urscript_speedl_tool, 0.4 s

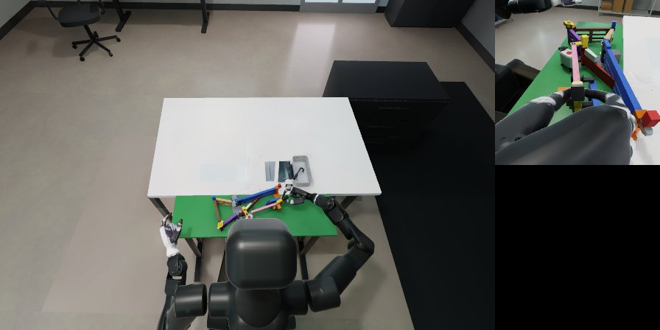R 190 1138 555, -88 40 -26, -28 0 96, 13, tips 3 95 165, 2 129 184, -10 96 122, -27 101 119, -48 106 117. L -322 1081 434, 46 -41 79, -86 3 51, 53, tips -5 91 166, -4 160 173, 7 110 114, 24 113 115, 42 111 114. Camera 1249, 1 83 56, 100 -1 0

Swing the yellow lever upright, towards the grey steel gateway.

speedl(in_tool([0.017, 0.002, 0.022, 0.02, -0.32, -0.02]), a=5) # right
rq_move(255) # right
set_thumb([0.000, 0.000, 0.000]) # right
set_index([0.000, 0.000, 0.000]) # right
set_middle([0.000, 0.000, 0.000]) # right
set_ring([0.000, 0.000, 0.000]) # right
set_little([0.000, 0.000, 0.000]) # right
speedl(in_tool([0.000, 0.000, 0.000, 0.00, 0.00, 0.00]), a=5) # left
rq_move(103) # left
set_thumb([0.000, 0.000, 0.000]) # left
set_index([0.000, 0.000, 0.000]) # left
set_middle([0.000, 0.000, 0.000]) # left
set_ring([0.000, 0.000, 0.000]) # left
set_little([0.000, 0.000, 0.000]) # left
